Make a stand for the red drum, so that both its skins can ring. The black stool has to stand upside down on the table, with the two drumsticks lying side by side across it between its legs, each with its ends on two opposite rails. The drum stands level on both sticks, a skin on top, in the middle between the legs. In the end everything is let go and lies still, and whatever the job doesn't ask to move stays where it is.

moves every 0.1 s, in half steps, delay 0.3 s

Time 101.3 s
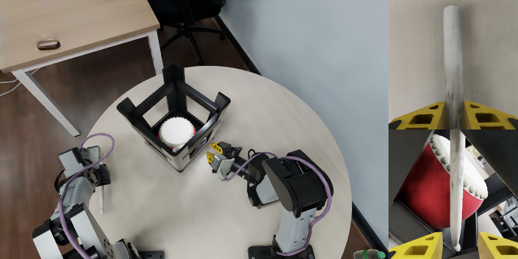C560 R506699344418507557534427559027 L410717330490587547598500521013

L491510504
L492512502
L494512499
L494512499
L496510501
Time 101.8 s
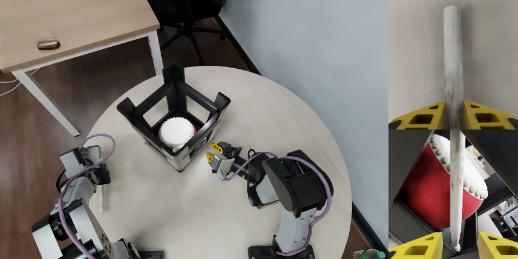C560 R506699344418507557534427559027 L409718331488586550598501521013

L498504502
hold
L499496504
L498498502
hold
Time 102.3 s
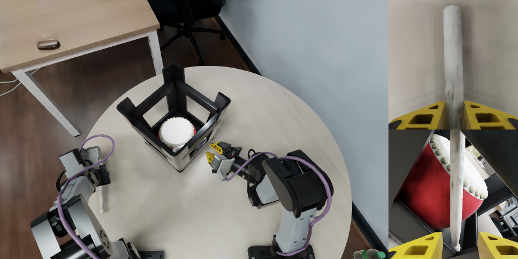C560 R506699344418507557534427559027 L408720331489587548598501521013

L498498502
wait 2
R495502505497500496500 L498506502
R489504508495500495500 L498514502
R484504511493500493500 L498520502
R481496516495500495500 L500522500
R478492523 L501520496
R478494523499500496500 L505520493
R474494524 L505518493
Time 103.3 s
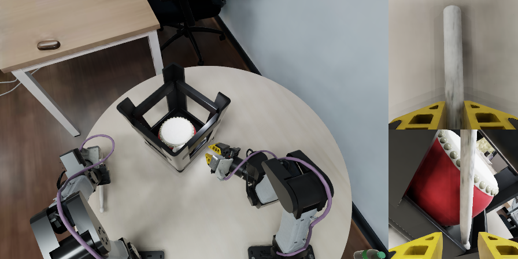C560 R505701344418512556532430563027 L408721332489586549598501521013

R474496524 L505514493
R472496524 L506512491
R472500524 L506510491
R476504523 L508512490
R478504523 L506508491
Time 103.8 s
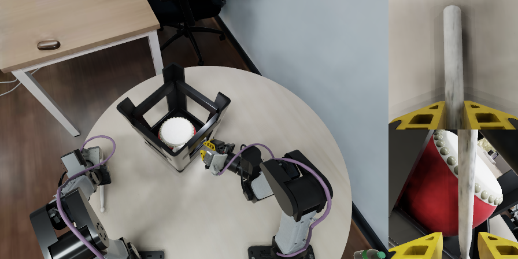C560 R500701347418514555531430564027 L407723333488586550598501521013

R482502522 L503504495
R482500520
R483500518
R483500516
R485498515
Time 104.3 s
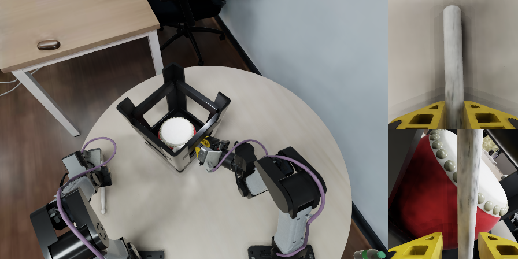C560 R496701350418515555530430564027 L408725331489586549598501521013

R488498513
R492498510
R494498509
R493498507
R493498507
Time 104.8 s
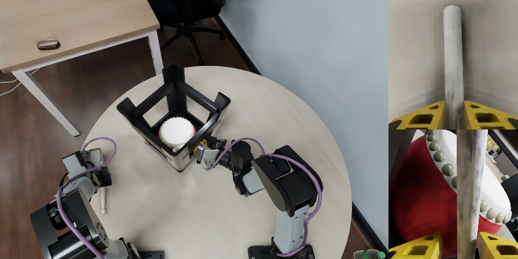C560 R494702351418515555530430564027 L408725331489586549598501521013

R495498507
R497498505
R496498503
hold
L500500500500500500504
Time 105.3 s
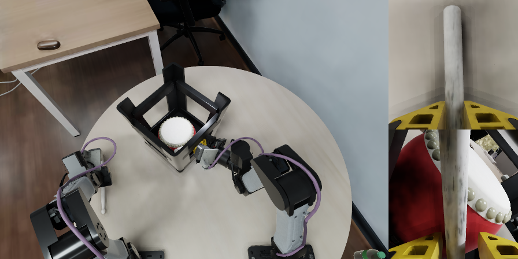C560 R494702352418515555530429564027 L408725331489586549598501521013

L500500500500500500490
hold
hold
R500498500500500500495 L500500500500500500514
R502498500500500500495 L500500500500500500507
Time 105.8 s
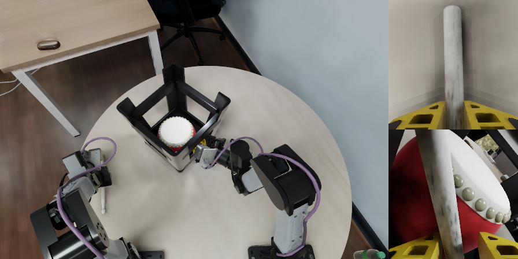C560 R494702352418515555530429564027 L408725331489586549598501521013

R504498501502502500495 L500496500500500500515
R505500503 L500492500500500500507
R507502507504504497500 L500472500500500500507
R508506509505506497500 L500454500
R510506510507508496500 L500422502502500502505
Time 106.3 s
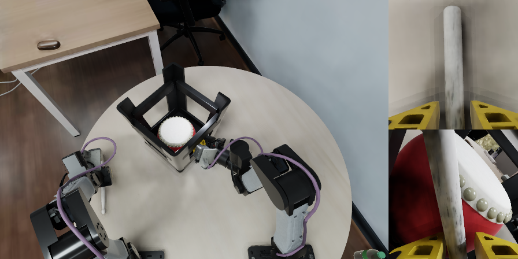C560 R494702352418515555530429564021 L408725331489586549598501521026

R510508510509508494500 L495398507
R510502510511508496500 L497406505
R510498510511506496500 L502426498
R508498509511506496500 L506462491493500495500
R508496509509504496500 L506482489493500495500
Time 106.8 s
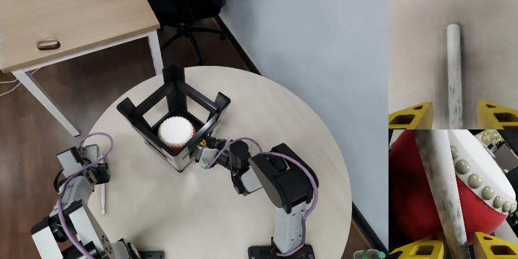C560 R494704353420517558531429563020 L408714332488585551598501521033

R507496507508504498500 L503488493
R507496507508504498500 L500486500
R507496507508504498487 L498484502
R507496505506504499487 L497482505
R505496505506502499494 L497482505
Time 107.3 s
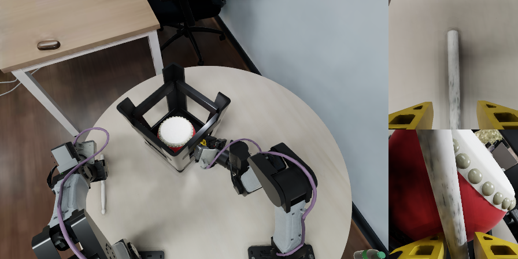C560 R495705354421516560531427561020 L408709331489587548598500521033

R504504499502500498496 L497484507
R504504497500500498496 L499490504
R504504497500500498495
R504502497
R502502498
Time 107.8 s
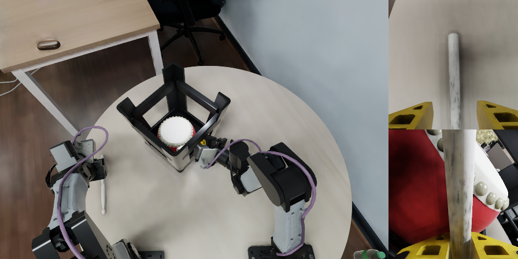C560 R495704355422515561532425558013 L408707331489587549598501521033

R501502496
R502504498
R502502498
R502502498
R502502498
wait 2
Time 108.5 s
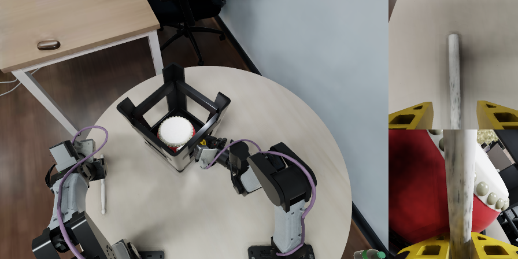C560 R495704355422515561531425558013 L408707331489586549598501521033

hold
R500496498492504510490
R498490498487506517490
R498484500483508526490
R496482501481510528490
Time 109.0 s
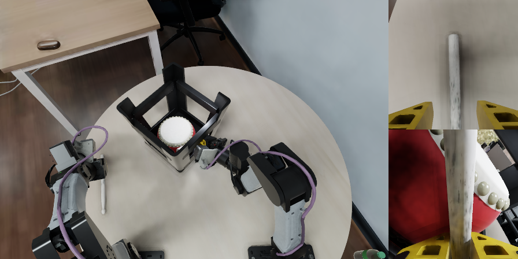C560 R495704355422515561531424558013 L408707331489586549598501521033

R494480499480508533490 L520468506506514499500
R492478500480508533490 L539438512509528496500
R492478500478506533490 L560404516515544495500
R489478498478506533490 L575390517517554492500
R489480498478504533490 L590392510514560489500
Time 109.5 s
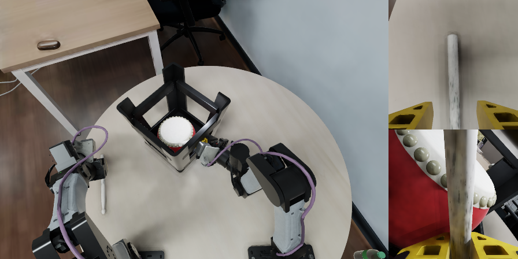C560 R496702355425511565544434561012 L409705331490586550598500519033

R489480496478504533490 L599398504512564487500
R491480496476502533490 L604400499511566485500
R491482496476500533490 L607400497511566485500
R491484498476500531490 L609400494513568485500
R491484498474498532490 L613402495515570485500
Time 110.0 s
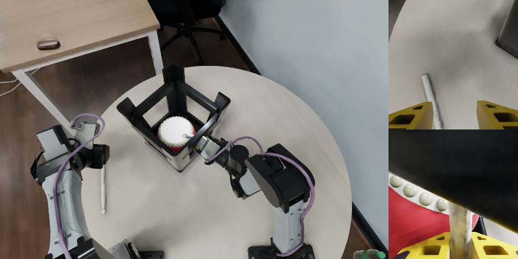C560 R496699355427506568557451566012 L420681338509577563599498488033

R491486498473498530504 L616412499515572483500
R491488498473498530490 L619424504512572481500
R491488498473498530500 L625442511510574480500
R494488499473500530490 L628452517510576480500
R494490501471502528504 L630474525510578478500
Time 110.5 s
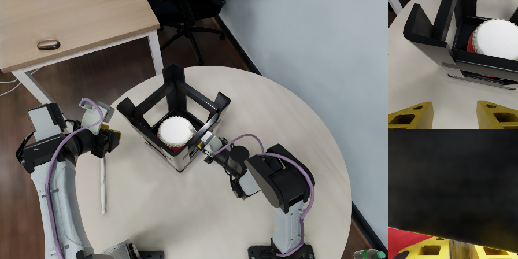C560 R496697356428503569565471570012 L439656340538567564586500449033

R496490503473504528500 L629490531510576478500
R496492503473508526490 L623516532508572478500
R497492505474510524490 L615530534508568478500
R495494503479508519504 L597542527506554480500
R496494503484506513490 L584548524505544483500
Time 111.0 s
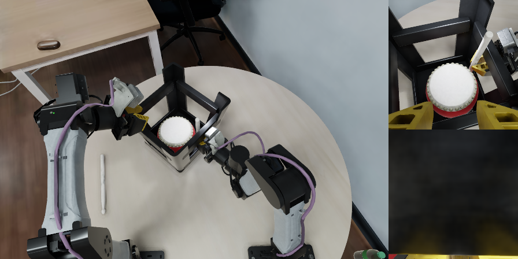C560 R496696356429503571570492571012 L464647347570556544553500415033

R496494503490504510500 L569546517503530487500
R494494501495502507504 L558546517504520489500
R494494499 L546548515500510492500
R491494498498500502490 L539550512496506493500
R491494498 L529540512494502493500
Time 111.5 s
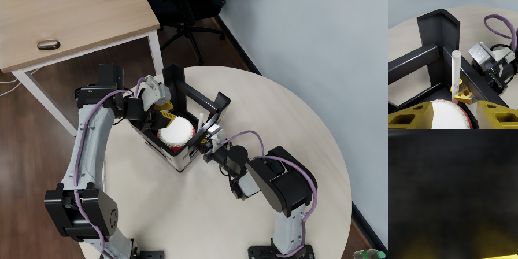C560 R497696357433504574574506567012 L482654352584550522526500403033

R491494498500498502504 L522532510495500495500
R496494499 L514524507495500495500
R498494502502500502490 L509522502493500495500
R498494500 L504518501493500497500
R498494500502500502504 L504520497491502498500
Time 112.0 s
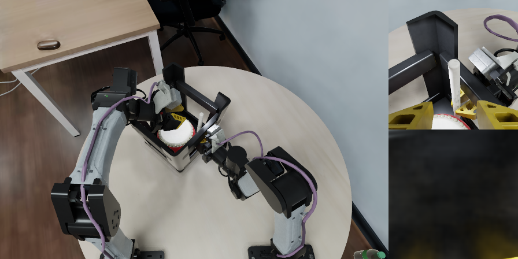C560 R496696357433505574574508567012 L488659354585548521522502403033

R498494500 L504520497491502498500
R498494502502498502490 L503520495491502498500
R498494500 L503520495491502498500
R498494502 L504518497491502498500
R500494502 L504512499493502497500
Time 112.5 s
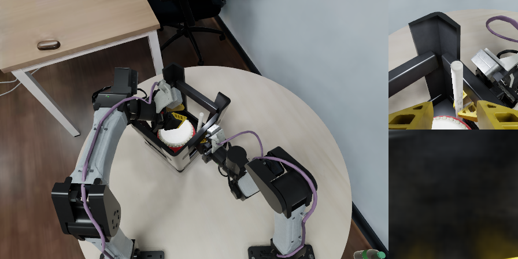C560 R496696357433505574574508567013 L488659355586547521523503403033

R500494502 L504508497
R498494502 L503502495
R498494502 L501500496
R500494502
R500494502
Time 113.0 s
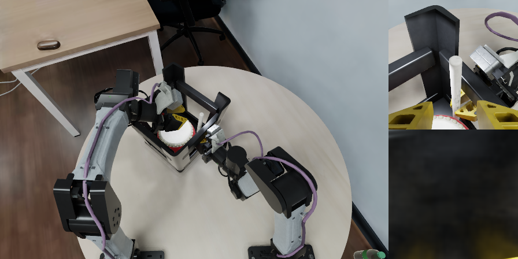C560 R496696357433505574574508567012 L488662355586547519522500402033

R500494502
R498494502
R498494500 L509508502
R500496500 L520518506
L528524509
L532522516
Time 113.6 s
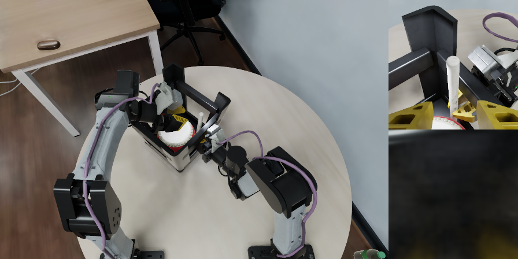C560 R496695357433505574574508567012 L489662354586547519522498402033

L531518522506496501500
L532516526506494501500
L532516528507494503500
L531518530507494503500
L524516530507492505500
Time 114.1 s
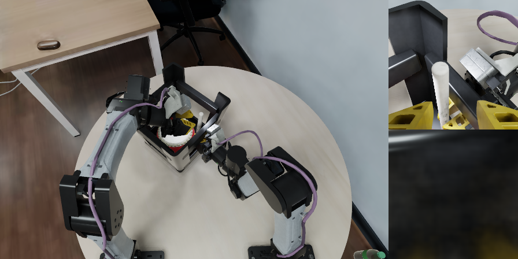C560 R496695357432504574574508567012 L495667353588546515519495402033

L520518529507492505500
R500502500500502498504 L515518523505494505500
R500502500 L511514522505494503500
R502504502500502498490 L504510520505494503500
R502504502 L500508518505494503500
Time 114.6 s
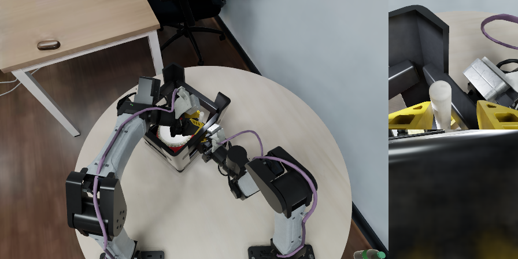C560 R496695357432503574574508567012 L501669355588545516520496402033

L498506519505494505500
L497506517507494505500
L497506517507494505500
L497504515505496503500
L498502511
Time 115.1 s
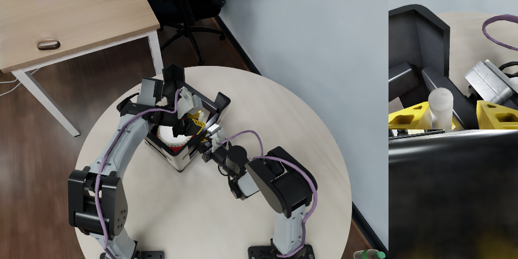C560 R496695357432503574574508567013 L502670355588545516520496402034

L499500506
L499496504
L500494502
L500494500
L500494500
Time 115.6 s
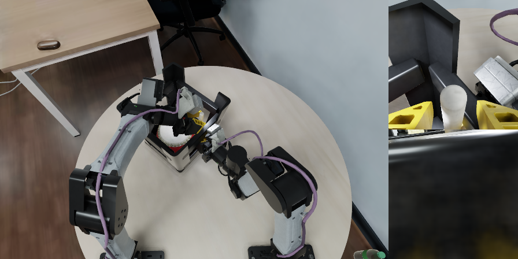C560 R496695357432503574574508567013 L502672357587547518522498403034

L500494500
L500494500
L500494502
L500494502
L500494500
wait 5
L500500498500500500474
L500500498500500500474
L500500498500500500487
L502500498500500500495
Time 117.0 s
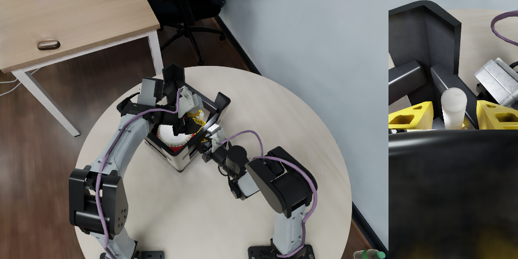C560 R496695357433504574574508567013 L502671357587546519522498403027

L502500498500500500495
L500500498500500500495
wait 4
R500500500500500500514
R500500500500500500507
hold
hold
hold
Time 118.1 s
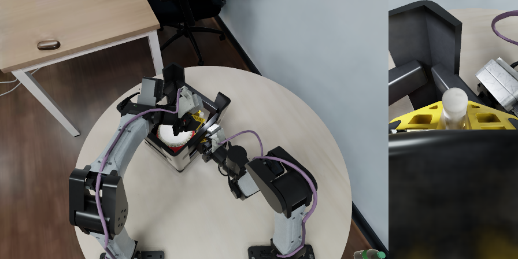C560 R496695357433504574574508567018 L502671358586547519522499403013

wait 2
R502500498500500500509
R505500493500500500509
R511502485500500500506
R521502481
R528496476502500500500 L502486500
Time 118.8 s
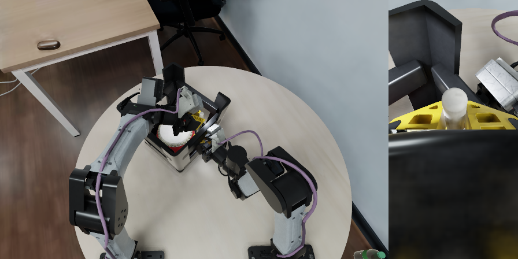C560 R496695357432504574574508567025 L502671358586547519522499403013

R531484473 L502472500
R536480468505496497500 L502454502500496500490
R540482465505494493500 L505434505502490500490
R534492465504492489506 L506416509506482501490
R523510465499488486506 L504406509506472501490
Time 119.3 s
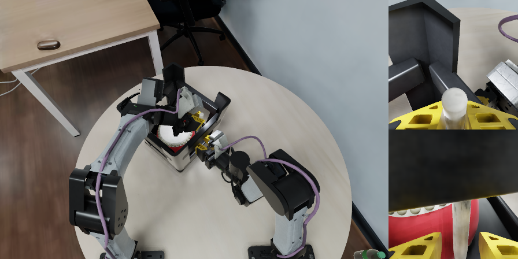C560 R499699351433509573574509567028 L502671357586547519522497403013

R508532470494488483515 L501400514506466501490
R501542475492488481512 L498396521506460501490
R494546481492488481518 L491390526507454503490
R492548479492488481513 L485388528509450502490
R490550482492488483519 L475384526507444503490
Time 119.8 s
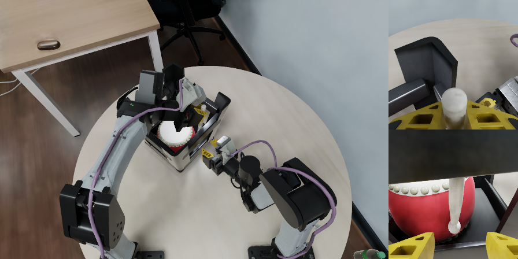C560 R504698346431513571572504569042 L503658356584547528533497406013

R488556482491488484512 L464384522504440501490
R483560485491490486508 L457386517502438498490
R480556492492490489500 L449388512499436494490
R480548502496492493500 L447400499491438484490
R480534512 L444408487485438475490
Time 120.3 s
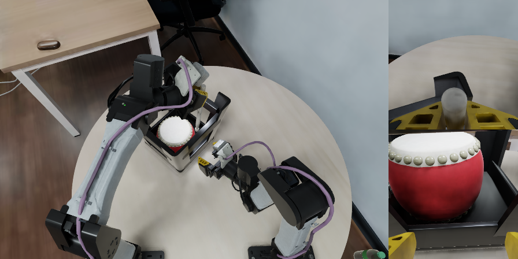C560 R504705344430522568569500572069 L502636359573545552557502418013

R480518514504496501500 L445432470472440465490
R484506511507496503500 L449450461465442456490
R490496510507498503500 L453478448456444454490
R493492507507498503500 L454502442450446453490
R493492506507498503500 L452532432444448456490
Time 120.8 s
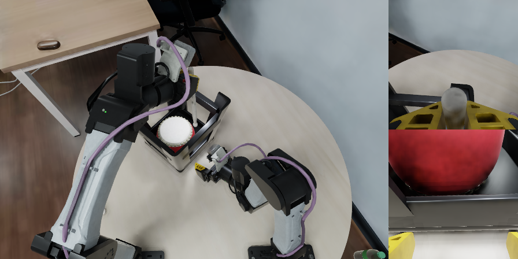C560 R501715343429529564567500574071 L494619355558543570580487442013

R493494506507498503500 L448560427439448459490
R495496505 L445582421434450466490
R496498503 L444590417433450471490
R498496500 L442598418432452475490
R498496500 L442606416432452477490
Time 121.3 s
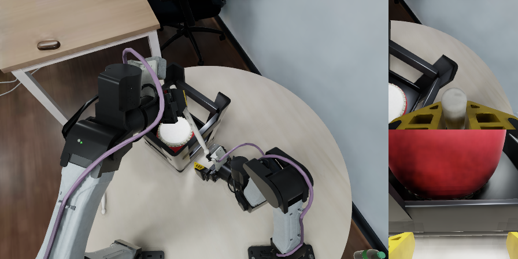C560 R500715344429528564567500574071 L486621339550551570584450476013

L442612418431452481490
L445616419431452483504
L454620426432454485500
L457626431432456487490
L466632444430456488490
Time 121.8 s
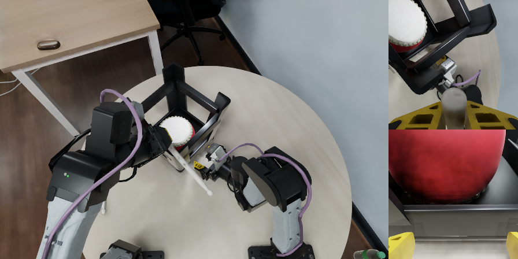C560 R500714345428526565567498574071 L477640320542571557575438522013

L470634453433456489504
L478636462433456491500
L481636467435456491490
L485632475437458492490
L489630484440458494490
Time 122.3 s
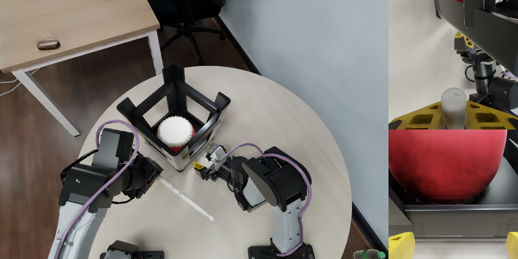C560 R500714344428526564566499575071 L470666307536588532559452565013

L492618491448462494490
L494606493454464495490
L495584497463468497490
L497568496469474498490
L496548499477480499490
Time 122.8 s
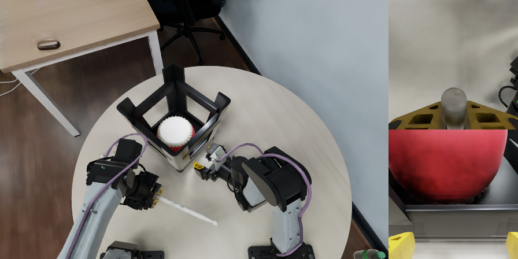C560 R500714344428526564566499575071 L467693300536593502538483591013

L496536499482484500490
L495522497486490501490
L495514495488494502490
L493510493490496502490
L492510491488496502490
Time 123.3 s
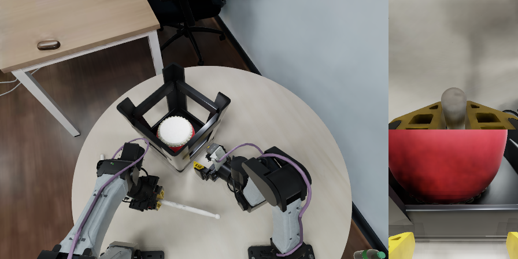C560 R500714344428526564566499575071 L468703300539592494525496597013

L492510489488496502490
L494510489488498502490
L494508489491498504490
L496504489493498504490
L496502491495498503490
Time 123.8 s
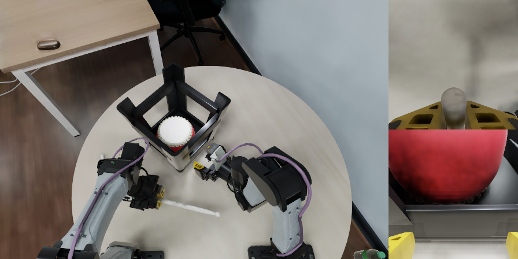C560 R500714344428526564566499575071 L468704300539592494524497597013

L496502493
L497502495
L497502496
hold
hold
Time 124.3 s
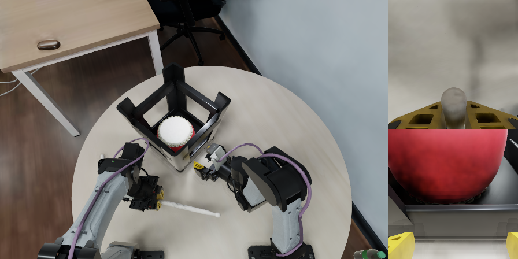C560 R500714344428526564566499575071 L467705299539592491523500597013

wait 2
R493502507
R486504513
R481504518
R479502519
R481502518
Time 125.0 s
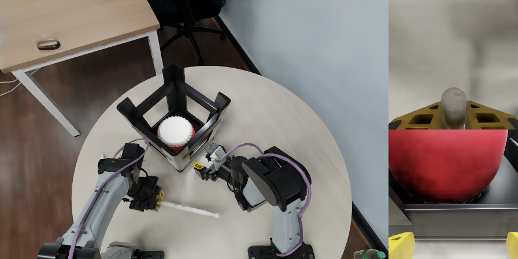C560 R499715345428526564566499575071 L467705299538592491523501597013

R484502520
R480502524
R474500532
R469500539500498502500 L515516503
R468498545 L528532509
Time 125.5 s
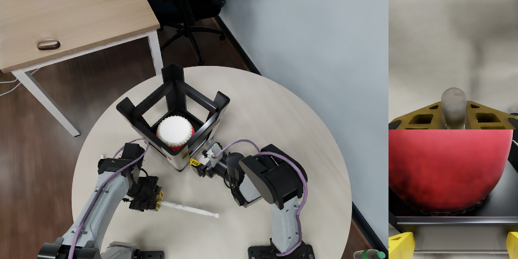C560 R496715348427526564566499575071 L467705299538592491523501597013

R465498550 L539544512
R464498552500498502500 L544546524
R462498555 L543544530507496496490
R463498557 L544544534509496496490
R463496557500498502500 L535544532509494496490
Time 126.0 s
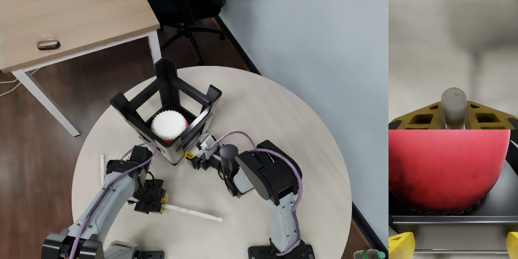C560 R491715356426525562564499577071 L471710297537592487524504597013

R461496557 L530542529509496496490
R461496559500498502500 L520536527509496496490
R461496559 L513532524509496496490
R463496559502498502500 L510524520509498496490
R463496559 L508518519507498496490
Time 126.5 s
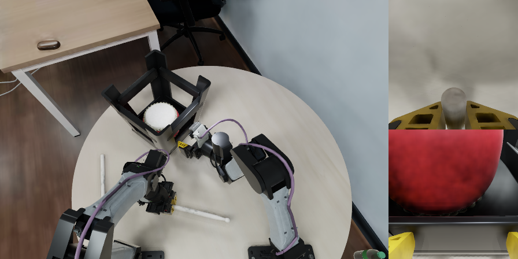C560 R484715367424523561562499578071 L476720299536592487524505597013

R463496559502500502500 L508512517507500496490
R463494559502500502500 L507508515507500496490
R466496556 L506504511505500497490
R468496551500500502500 L506502511
R470496545 L506502509504500497514
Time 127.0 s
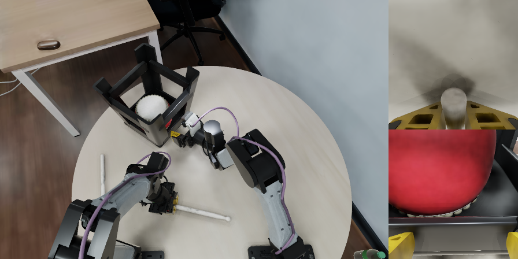C560 R477715377422522559560499580071 L477724300537592489523503597013

R473496540 L506502509504500497506
R480498533 L504502509504500497514
R483498528 L504502509504500499507
R493496516502502500500 L504502507504500499506
R502496508 L502502508
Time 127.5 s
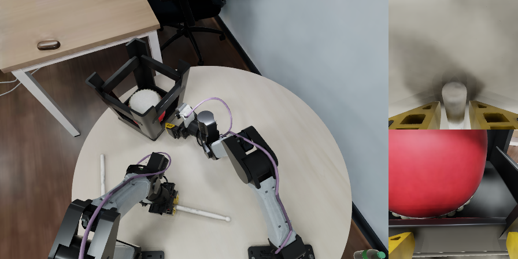C560 R471714386421521557558499581071 L477725300537592489522503597022

R516494497 L501486506
R526490487 L501468506
R534486479 L498448509504500499500
R536466478505504503500 L495426515508500498500
R531438492513504505500 L484422540521498492506
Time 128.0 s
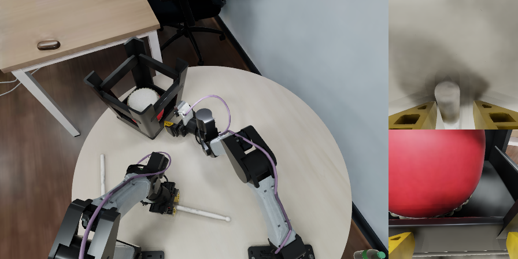C560 R470716387421522557558500581071 L478725301538592490522501597028

R522426500516502509500 L470428555529498490506
R513432505516502509500 L449444582542498483510
R507444505514500507500 L443450603555500479508
R505450505511500506500 L437448623569504476512
R505452505511500506500 L438442637581508477508
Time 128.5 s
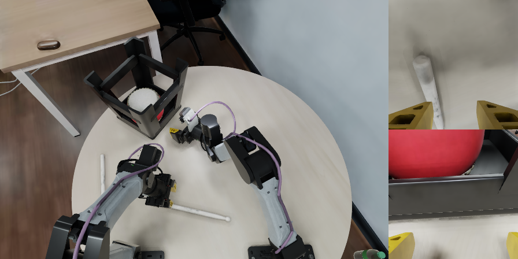C560 R475719382422526557559502581071 L475715308541591501518491598035

R505452505511500506500 L436438637585510479512
R505452505511500506500 L432434636588512480509
R506454507511502506500 L427426633590512482511
R503466505509502504500 L422416630595512485507
R500486502 L418402629598514488500
